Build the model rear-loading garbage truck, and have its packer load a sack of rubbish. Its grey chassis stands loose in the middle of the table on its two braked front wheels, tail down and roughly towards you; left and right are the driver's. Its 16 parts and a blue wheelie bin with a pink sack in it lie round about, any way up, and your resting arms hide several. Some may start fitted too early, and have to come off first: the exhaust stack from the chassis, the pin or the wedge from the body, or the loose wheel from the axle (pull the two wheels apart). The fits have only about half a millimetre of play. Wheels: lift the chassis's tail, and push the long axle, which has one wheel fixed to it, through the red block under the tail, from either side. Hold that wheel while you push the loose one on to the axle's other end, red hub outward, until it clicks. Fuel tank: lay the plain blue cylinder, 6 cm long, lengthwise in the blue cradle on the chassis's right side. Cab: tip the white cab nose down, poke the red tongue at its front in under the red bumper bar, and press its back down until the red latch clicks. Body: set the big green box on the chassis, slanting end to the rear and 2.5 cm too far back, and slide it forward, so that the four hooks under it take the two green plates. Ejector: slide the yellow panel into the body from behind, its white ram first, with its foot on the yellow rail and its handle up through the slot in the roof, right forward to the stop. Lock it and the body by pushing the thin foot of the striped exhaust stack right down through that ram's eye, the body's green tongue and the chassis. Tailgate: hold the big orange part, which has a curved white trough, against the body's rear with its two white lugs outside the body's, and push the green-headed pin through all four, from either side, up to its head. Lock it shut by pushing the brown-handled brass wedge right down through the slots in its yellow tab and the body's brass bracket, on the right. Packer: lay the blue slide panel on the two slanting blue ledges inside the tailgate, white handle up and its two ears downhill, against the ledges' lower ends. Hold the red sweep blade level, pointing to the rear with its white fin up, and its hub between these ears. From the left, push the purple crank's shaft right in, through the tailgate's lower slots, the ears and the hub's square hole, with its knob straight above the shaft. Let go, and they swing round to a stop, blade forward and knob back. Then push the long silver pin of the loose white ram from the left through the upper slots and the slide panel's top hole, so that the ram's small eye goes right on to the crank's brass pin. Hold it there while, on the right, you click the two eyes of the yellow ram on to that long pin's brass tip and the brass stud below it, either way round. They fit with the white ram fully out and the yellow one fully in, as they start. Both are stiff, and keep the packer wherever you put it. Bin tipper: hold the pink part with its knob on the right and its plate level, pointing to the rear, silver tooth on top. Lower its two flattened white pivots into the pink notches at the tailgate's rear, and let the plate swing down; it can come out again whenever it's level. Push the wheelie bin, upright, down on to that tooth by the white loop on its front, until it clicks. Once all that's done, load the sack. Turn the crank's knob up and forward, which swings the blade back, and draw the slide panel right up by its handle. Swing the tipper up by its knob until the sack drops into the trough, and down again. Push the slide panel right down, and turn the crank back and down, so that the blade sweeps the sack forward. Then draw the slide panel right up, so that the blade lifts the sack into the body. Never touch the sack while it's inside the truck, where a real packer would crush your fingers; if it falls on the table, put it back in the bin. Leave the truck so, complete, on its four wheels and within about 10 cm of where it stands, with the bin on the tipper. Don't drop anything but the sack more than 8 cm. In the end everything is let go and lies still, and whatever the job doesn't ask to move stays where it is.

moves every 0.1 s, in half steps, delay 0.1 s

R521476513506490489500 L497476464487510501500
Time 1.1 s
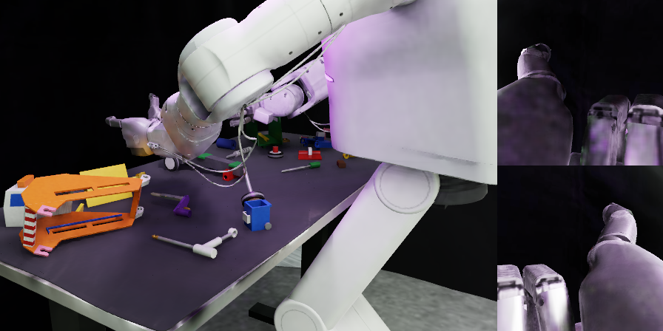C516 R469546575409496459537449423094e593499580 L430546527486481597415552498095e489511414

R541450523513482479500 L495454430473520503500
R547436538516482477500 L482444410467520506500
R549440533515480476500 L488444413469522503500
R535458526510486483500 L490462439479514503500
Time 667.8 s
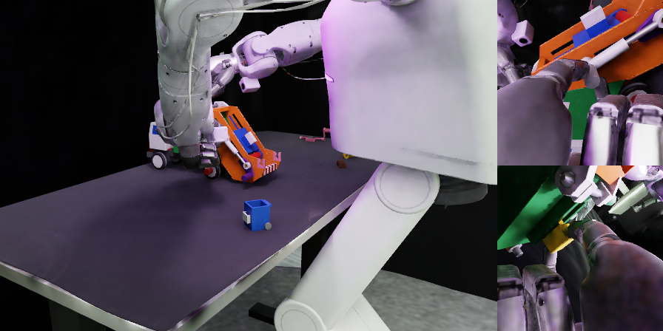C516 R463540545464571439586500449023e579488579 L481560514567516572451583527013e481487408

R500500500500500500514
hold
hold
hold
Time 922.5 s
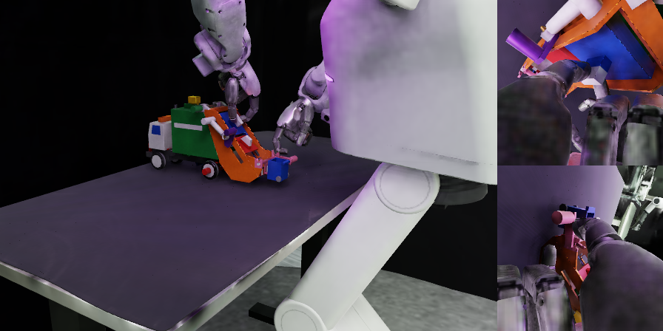C516 R525570534500557418568439458031e603479587 L490551528471594518553500585010e484451444

R498504496
R498504495
R499504494
R500504496
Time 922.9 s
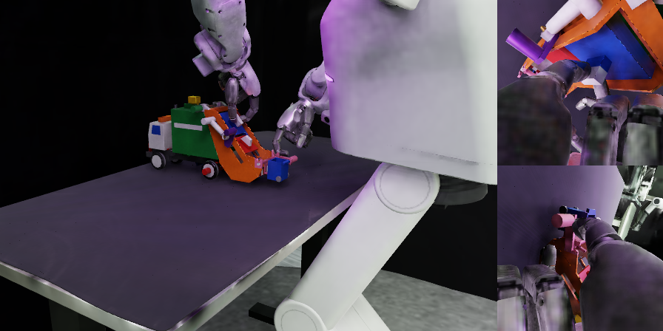C516 R525571533500557418568439458031e603479587 L490551528471594518553500585010e484451444

hold
hold
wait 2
R499502498
R498502496
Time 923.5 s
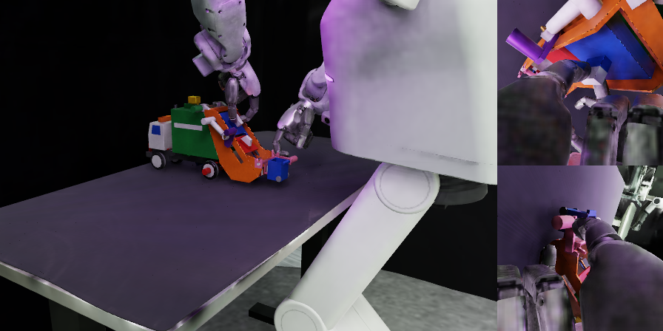C516 R525571533500557418568439458031e602480587 L490551528471594518553500585010e484451444

R498502495
R499504494498500501500
R499504494
R499502494
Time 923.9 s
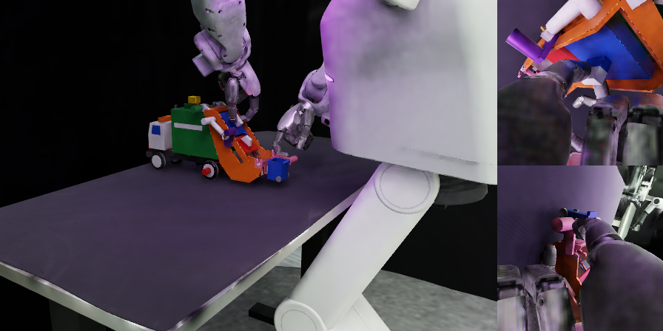C516 R525572532500556417568439459031e602480587 L490551528471594518553500585010e484451444

R499502494
R499504494
R499504494
R499504494
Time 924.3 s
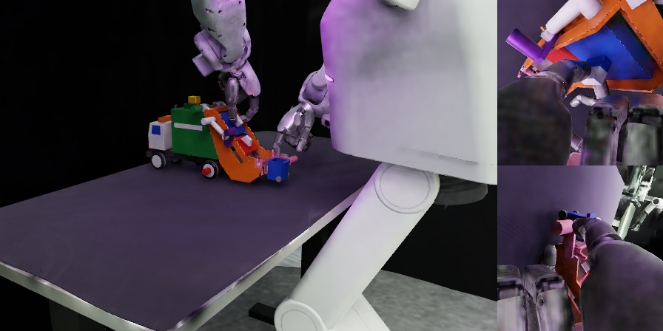C516 R525572531500556417568439459031e601481587 L490551528471594518553500585010e484451444

R498504495
R499504494
R499504494
R499504494
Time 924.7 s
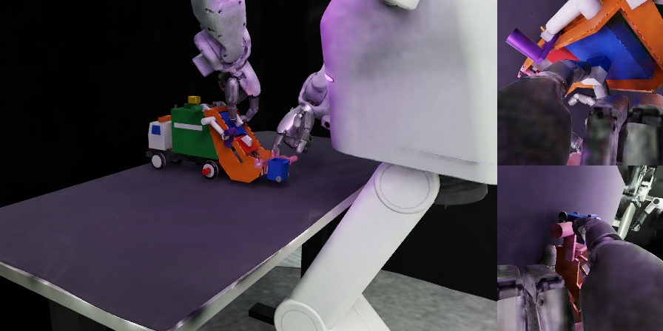C516 R525573529500556417568439459031e600481587 L490551528471594518553500585010e484451444

R499504494
R499504494
R499504494
R499504494
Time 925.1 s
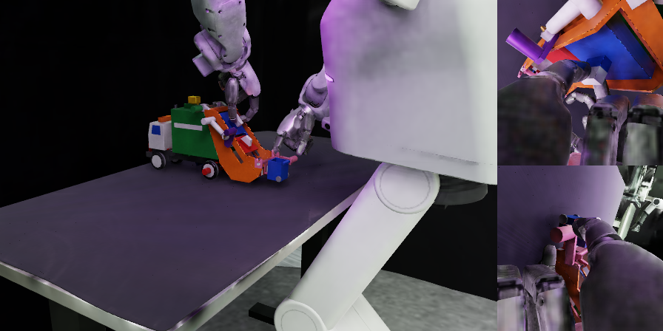C516 R525574528500556417568439459031e599482586 L490551528471594518553500585010e484451444

R499502494
R499502494
R499504494
R499504494
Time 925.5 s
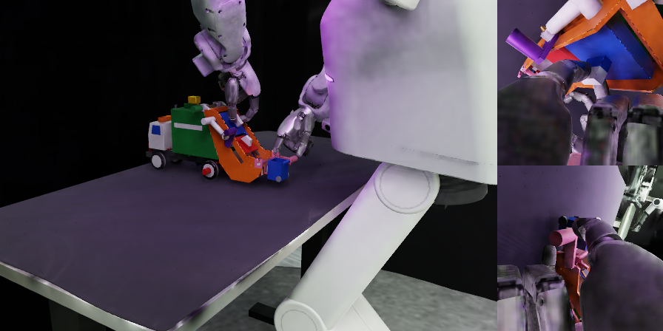C516 R525575527500556417568439459031e599482586 L490551528471594518553500585010e484451444

R501502497
hold
hold
hold
R500500500498500501467
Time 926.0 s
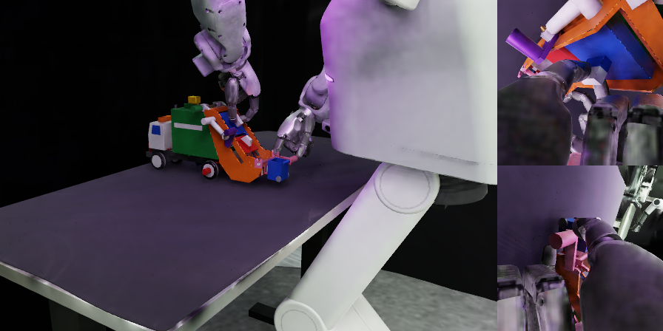C516 R525575527500556417568439459031e598483586 L490551528471594518553500585010e484451444

R500500500498500501467
R500500500500500500490
R499500498500500500490
R500500500500500500490
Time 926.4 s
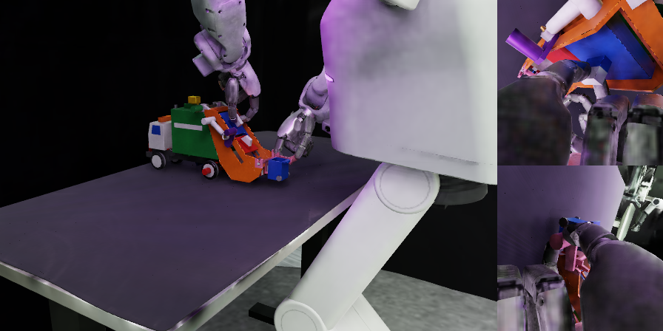C516 R525575527500556417568439459012e599483586 L491551528471594518553500585010e484451444

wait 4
R500498500
R500494500
R500492500
R500492500
R502492499
